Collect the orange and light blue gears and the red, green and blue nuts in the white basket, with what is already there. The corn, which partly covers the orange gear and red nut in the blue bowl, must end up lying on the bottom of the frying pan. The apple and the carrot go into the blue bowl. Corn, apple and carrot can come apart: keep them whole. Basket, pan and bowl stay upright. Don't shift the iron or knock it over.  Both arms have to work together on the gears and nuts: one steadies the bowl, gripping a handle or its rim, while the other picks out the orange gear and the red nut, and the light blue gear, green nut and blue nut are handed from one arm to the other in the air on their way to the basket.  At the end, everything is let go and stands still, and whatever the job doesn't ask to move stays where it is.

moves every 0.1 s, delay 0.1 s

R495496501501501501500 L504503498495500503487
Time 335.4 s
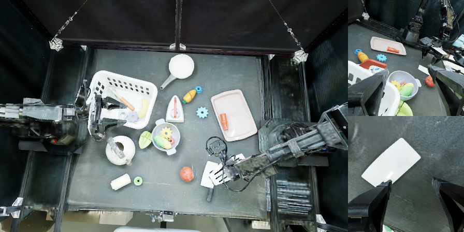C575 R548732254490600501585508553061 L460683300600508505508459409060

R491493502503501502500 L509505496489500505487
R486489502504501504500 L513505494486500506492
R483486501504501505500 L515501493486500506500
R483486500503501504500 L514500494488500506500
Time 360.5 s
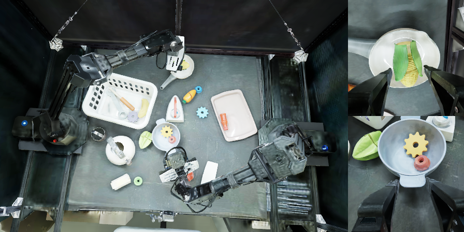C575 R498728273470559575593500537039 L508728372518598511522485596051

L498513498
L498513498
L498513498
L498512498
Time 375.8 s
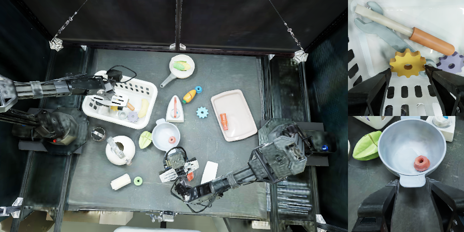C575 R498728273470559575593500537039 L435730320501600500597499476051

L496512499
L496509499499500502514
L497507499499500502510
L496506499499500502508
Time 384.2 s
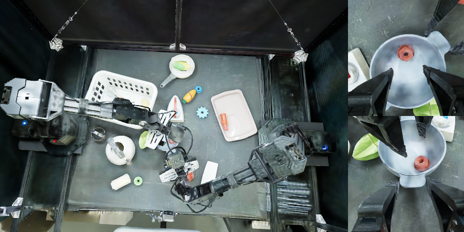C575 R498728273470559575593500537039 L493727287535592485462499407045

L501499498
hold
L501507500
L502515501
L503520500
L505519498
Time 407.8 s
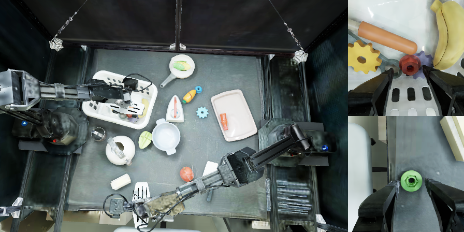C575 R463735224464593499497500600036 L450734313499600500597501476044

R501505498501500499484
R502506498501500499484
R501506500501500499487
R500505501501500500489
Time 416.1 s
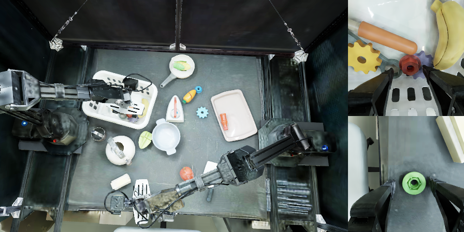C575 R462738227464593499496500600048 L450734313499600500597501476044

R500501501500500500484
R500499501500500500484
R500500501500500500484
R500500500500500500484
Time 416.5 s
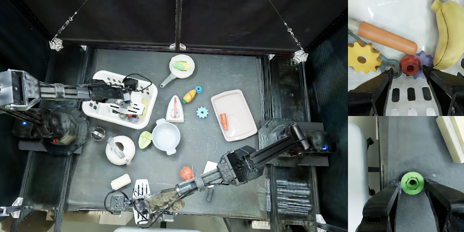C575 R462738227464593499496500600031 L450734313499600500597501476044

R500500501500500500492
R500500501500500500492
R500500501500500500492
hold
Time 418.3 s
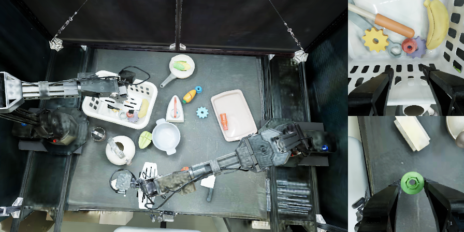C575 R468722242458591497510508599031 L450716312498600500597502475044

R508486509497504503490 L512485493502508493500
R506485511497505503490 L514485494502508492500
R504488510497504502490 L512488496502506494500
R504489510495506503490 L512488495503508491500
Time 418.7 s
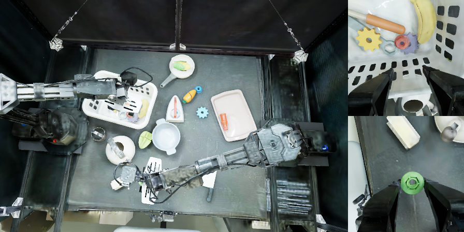C575 R470718245456590496514511598031 L452714310504600501595497468044

R505488511493509505490 L513487495504511489500
R505486510493509505490 L512488494504512489500
R505487511492509506490 L509491494504512489500
R505488512491509506490 L509491494504512488500
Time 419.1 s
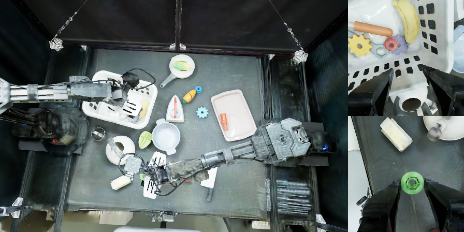C575 R472715249451587494523519595031 L456710308515599503589488457044

R505489511492509506490 L509491494504511489500
R505490512492509505490 L509491493505511489500
R506490511491508506490 L508492492505512488500
R506491511491507506490 L509492493505511489500
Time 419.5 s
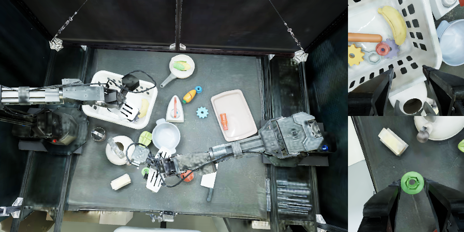C575 R474712253444582492531530590031 L458708306528596505581479445044

R505491512491508506490 L509492494505511489500
R506492514490509505490 L510492493506512488500
R505492512491508505490 L509492494506511488500
R505493512491509506490 L509492493506511488500
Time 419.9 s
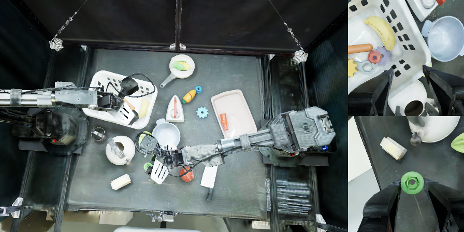C575 R476709257437577489537542583031 L461706304541591505569473433044

R506493512492509506490 L509492494506511488500
R506494512492508506490 L509492493506510489500
R506495513493508507490 L509493493506510489500
R506496514493508508490 L510493492507511488500
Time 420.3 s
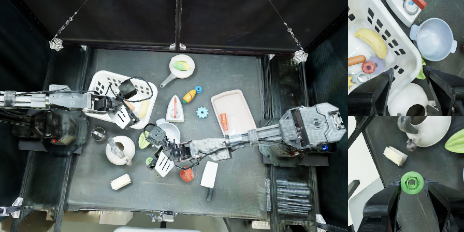C575 R478706261430570489541553574031 L464704302553585505557469424044

R506497513494507508490 L510493493507510489500
R506496513495505509490 L510492493507510488500
R506497514495504510490 L510492492508511488500
R506497513496504510490 L509493493507510488500
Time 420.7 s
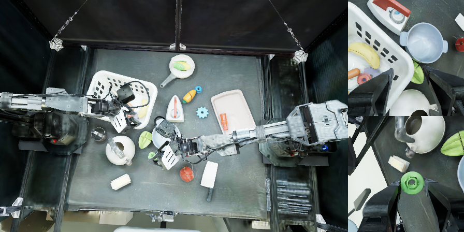C575 R479704266421561490540563566031 L466703300564577504543469416044

R506498514495505510490 L509493493507509487500
R507498514494505510490 L509493493506508486500
R506498513494505509490 L508493493506507486500
R506498513494506508490 L508493493505506485510
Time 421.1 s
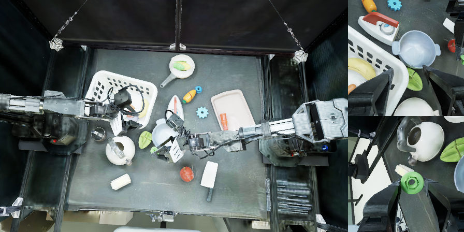C575 R481701271413549492535573559031 L469701298575566503530470410044

R507499513493507507490 L508493493504505484510
R507499515492508507490 L508493494504505484506
R507499515491508507490 L507493494505505483500
R507500514492507505490 L506494495506505485500
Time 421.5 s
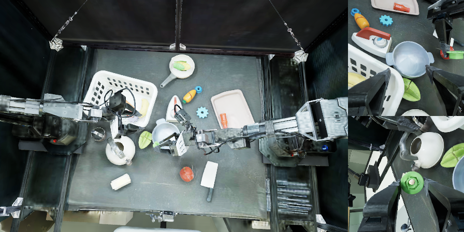C575 R483699275408539495532581549031 L471699296586551501519469407053

R507500514493508505490 L506496495507505486500
R507499515493510506490 L505497495509505487500
R507501513494510505490 L505497495508505488500
R506501512494510506490 L505498495509505487500
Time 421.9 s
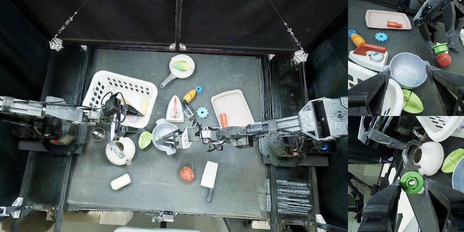C575 R485697281405530503529588537031 L473697295594535499509475404053

R507502511494511506490 L505497496511504486500
R506503506495508505490 L504498496509503489500
R506505503494507505490 L504498495509503488500
R506506504494508506490 L504499496510503487500
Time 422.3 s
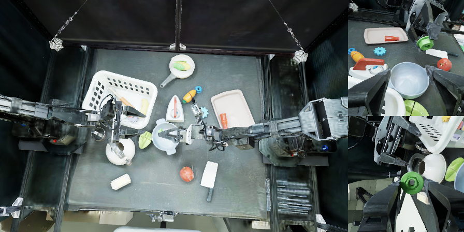C575 R487694286403521514524593526031 L475696294598521498501485401053

R505508502495507504490 L503498497509503488500
R505510502494507504490 L503498497507502490500
R504510502493507505490 L503499498507501491500
R505511502493507506490 L503499498507501492500
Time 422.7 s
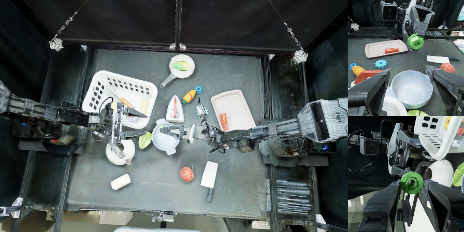C575 R488692289403513523517597516031 L476695293600507496497495400053

R504511502492507507490 L502500498504501495500
R504511500492507507490 L502501498
R503511500493507506490 L502500499
R501511498496504504490 L503500499
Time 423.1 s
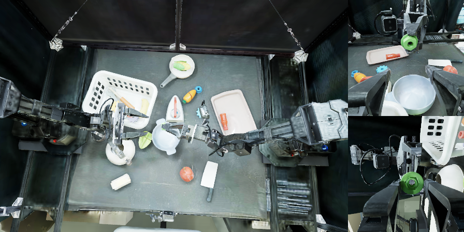C575 R489692291405504532506600504031 L477695293600502496496499400053

R499511498498502502490 L504499499
R497510499498501501490 L505499499
R497509498 L505499499
R495507497 L506498499
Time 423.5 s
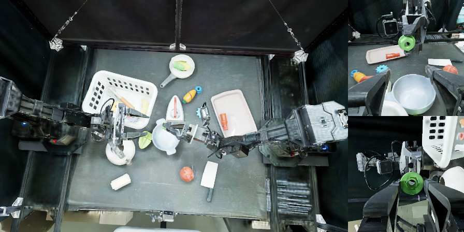C575 R489692292407501536501600500031 L477696293600503496496499400053

R494508498 L506497499
R494509498 L506497499
R494509498 L506498499
R493509500 L506499499
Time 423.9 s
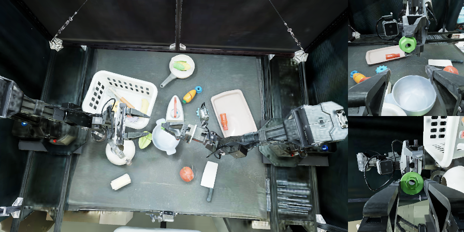C575 R488692292406500535500600499031 L478696293600503496496499400053

R493509500 L507498499
R494509500 L506497499
R496509499 L504498499
R497509498 L503497498
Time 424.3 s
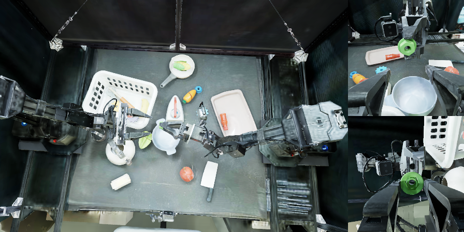C575 R487692293406500535500600499031 L480696293600503496496499400053

R498509499 L503498498
R498509499 L503498499
R498509498 L503498499
R498509498 L502498499
R498509498 L502497499
R498509498 L502496499
R498508498 L502496499
R498508498 L502496499
R498508498 L502496499
R498508498 L502496499
R499507498 L502498499
R499505499 L502498499
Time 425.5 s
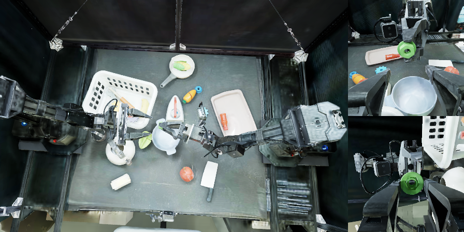C575 R486693293406501535501600499031 L480696292600503495496499400053

R500502499
hold
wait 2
L507497500
L513494500
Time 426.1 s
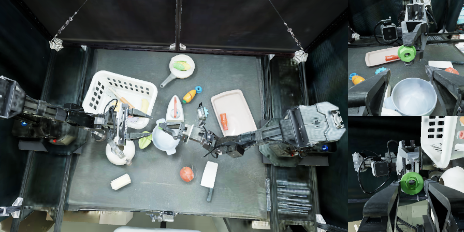C575 R486694292406502535502600500031 L481695292600502495495499400053

L514494500
L510497500
L509500500
L509499500
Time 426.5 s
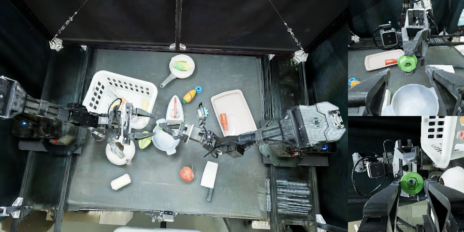C575 R486694292406502535502600500031 L485693292600501495495499400053

L509500500
L509500500
L508501500
L509500500
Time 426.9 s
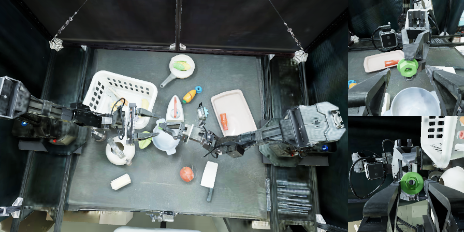C575 R486694292406502535502600500031 L488693292600501495495499400053

L506500500
L503500500
hold
L500501500500500500492
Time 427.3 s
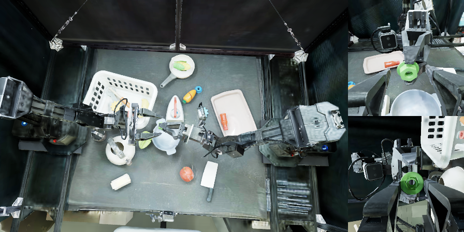C575 R486694292406502535502600500031 L490693292600501495495499400053

L500501500500500500492
L500500500500500500484
L500499500500500500484
L500499500500500500484
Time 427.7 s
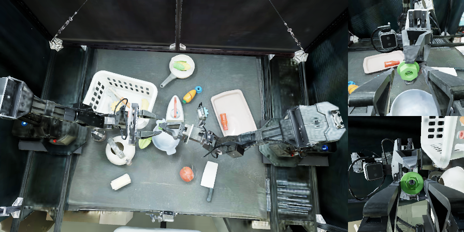C575 R486694292406502535502600500031 L490693292600502495495499400038

L500499500500500500484
L500499500500500500484
L499499500500500500492
L500499500500500500492
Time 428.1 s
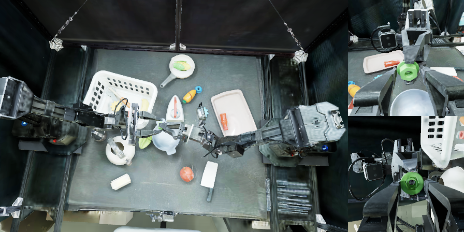C575 R486694292406502535502600500031 L490693292600502495495499400034

L500499500500500500492
hold
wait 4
R500500500500501500520
R500500500500501500520
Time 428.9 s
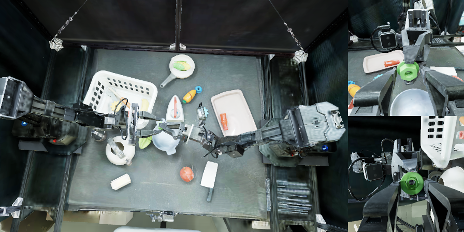C575 R486694293406502535502600500033 L490693292600502495495499400034

R500500500500500500513
hold
hold
hold
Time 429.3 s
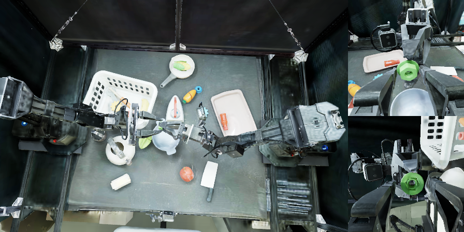C575 R486694293406502535502600500049 L490693292600502495495499400034

hold
R505500498 L495499500
R511500497 L490500500
R514502501499499497500 L485503502498499502490
R513502503499497495500 L484506503497499505490
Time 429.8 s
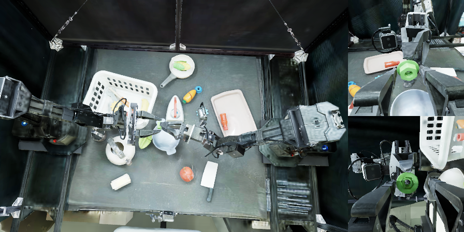C575 R488695293407503536503600501049 L488692292600501496496499400034

R512505508499497492500 L485509505494498509490
R511505514498497491500 L485512506492498512490
R510505515498497491500 L485513508491497513490
R508504512498498493500 L488512508494497510490
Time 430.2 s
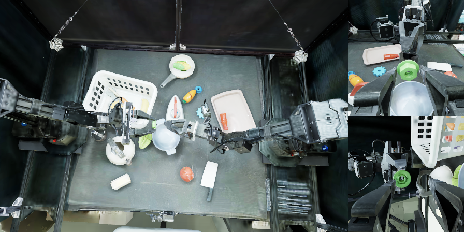C575 R492697295406512531513599500049 L484693293599510496497492400034

R508505511498498492500 L488511508494496510490
R509505512498498491500 L487512508492496511490
R510506514498497491500 L485514509491496513490
R508505512498498493500 L487513508494496511490
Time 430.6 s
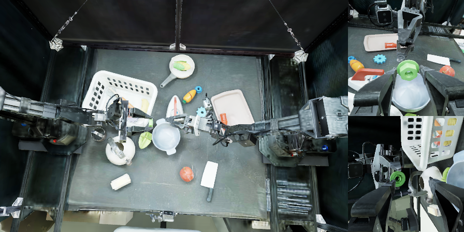C575 R494699299407522528523597498049 L480695295598521499502484401034

R508505512497498493500 L488512508494496510490
R509506512497497492500 L487512507493495511490
R510506514497497491500 L487513509492495512490
R508505512497498492500 L489511508494495510490
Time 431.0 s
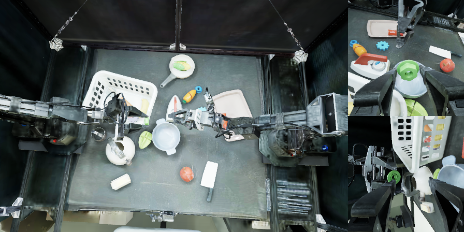C575 R497701302408532523532595496049 L476697297595532501509477403034

R508505511497499492500 L491509508495495510490
R508505512497500491500 L491508508495496511490
R508504515498500491500 L490509508495496512490
R505500513498501494500 L491508509497496510490
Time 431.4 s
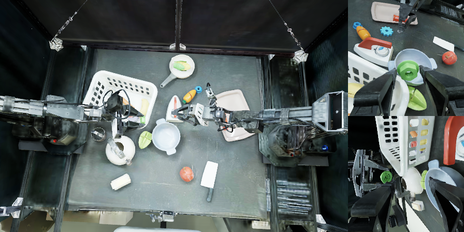C575 R501705306412544520543590493049 L472700299590544503517472406034

R505500513498502494500 L492507508498496511490
R504500513498503493500 L491508508498496512490
R505501515498504492500 L490509508497495513490
R504499513498504494500 L491508508497496511490
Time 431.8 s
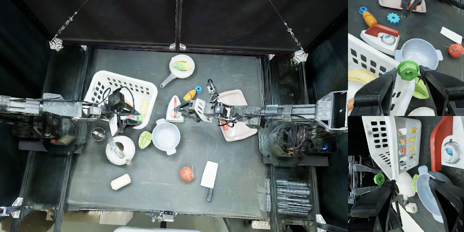C575 R504707310418553520552585490049 L468703301583556505524472407034

R504498513499504495500 L492508507497495510490
R504499514498504494500 L491509508495494510490
R505500515497504493500 L491509509495493511490
R504500513498504494500 L492508508496494510490
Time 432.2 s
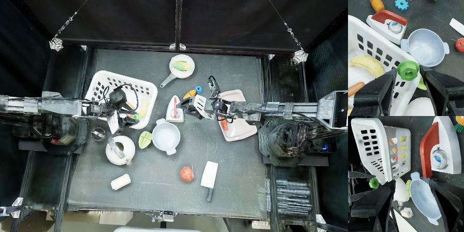C575 R507709313424561522560579486049 L465705303575566507533471410034

R504499513498504494500 L492508507496494509490
R505500514497504493500 L491510508495493509490
R506501516497505492500 L490511508494491510490
R504499513498504495500 L493510507494492509490
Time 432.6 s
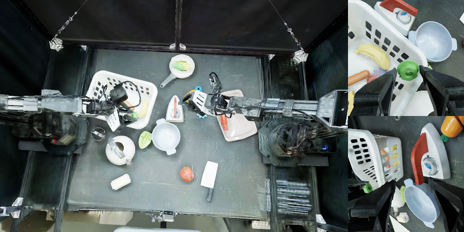C575 R510711317431569523567572481049 L462707304567574508542470414034

R503500513498504494500 L493511507495493509490
R504502513497504493500 L491512508494492510490
R506504515497505492500 L490513508494491510490
R504504513497504493500 L492511507495492508490
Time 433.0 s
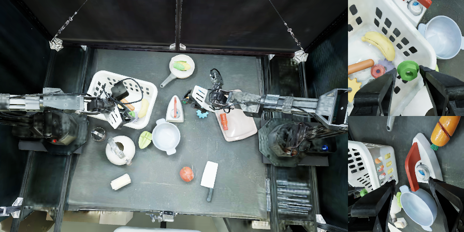C575 R512712321439576523572565476049 L458710306559580509553470420034

R504503513497504493500 L492511506495492509490
R505504514497504493500 L491512507495491510490
R507505516497505492500 L490513508494490510490
R504503513497504494500 L492511507495492508490
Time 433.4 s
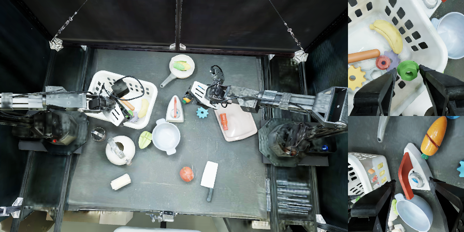C575 R515715325447582523577557471049 L455713308550586509563471428034

R504504512497504493500 L492511507495492509490
R505504513497505492500 L491512507495491510490
R506504515496505492500 L490513507495489510490
R505503513497504494500 L491510507496491508490
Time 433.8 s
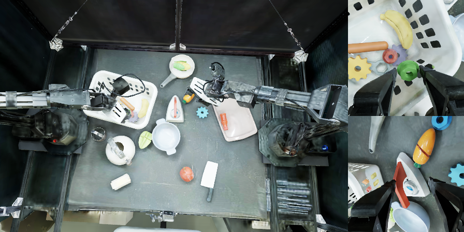C575 R518717329457587522581548466049 L452716309541591508572473436034

R505503514497504494500 L490511506496492509490
R505504513496504493500 L490511507495491509490
R506505514495505492500 L489512507495489510490
R505503512496505494500 L492510506496491509490
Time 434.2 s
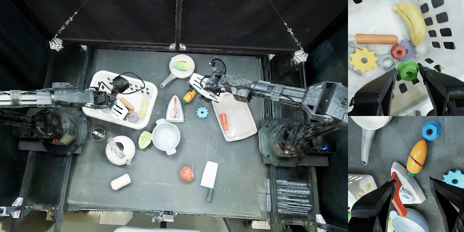C575 R521719333466592520583539461049 L449719311532594508580477445034

R505503513496504494500 L492510506496491509490
R505504513495504493500 L491510506495491510490
R507504515495505492500 L491510507495490510490
R505502512496504494500 L493508505496491509490
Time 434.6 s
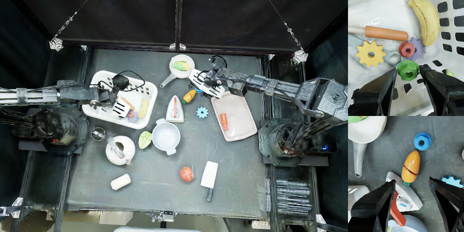C575 R523721337475596516585529456049 L447721312522597506587483454034

R504502511496504493500 L493508504496490509490
R505503512495504492500 L493508504496490511490
R505503513494504492500 L492509505496489512490
R504500510496504495500 L493507504497492509490
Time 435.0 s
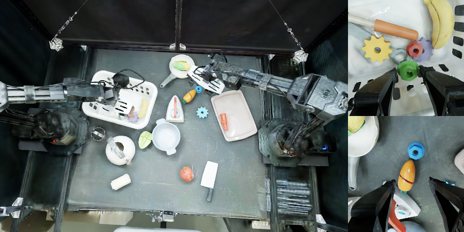C575 R526723340485598511585518451049 L445723313511599503593491465034

R503500509496504495500 L494507504497494507490
R502501508495503493500 L495508504498494507490
R503502509494504492500 L494509503497493508490
R503501507495503494500 L495507503498494507490
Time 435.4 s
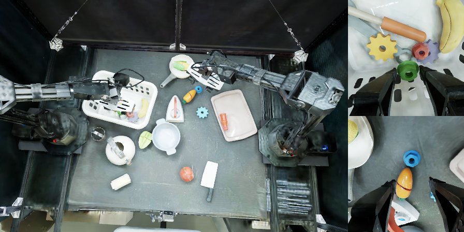C575 R528724342494600505585508448049 L444725314504600501596497471034

R502501506496503496500 L496507503499496505490
R500502504497502498500 L497507503499498503490
R500502504 L497507502
R500503504499502499500 L496507502
